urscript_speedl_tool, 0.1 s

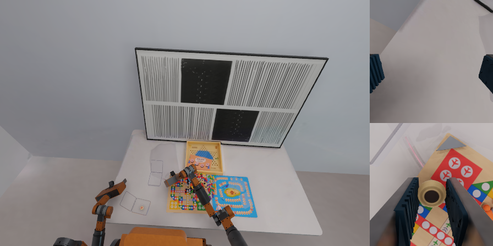R -51 1168 565, -24 92 32, 84 2 55, 23. L -426 1148 524, 5 62 78, 90 -37 24, 88. Camera 1239, 2 71 70, 100 -3 0

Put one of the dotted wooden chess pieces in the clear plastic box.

speedl(in_tool([0.164, -0.161, 0.106, 0.06, 0.38, -0.14]), a=5) # right
rq_move(221) # right
speedl(in_tool([0.000, 0.000, 0.000, 0.00, 0.00, 0.00]), a=5) # left
rq_move(0) # left
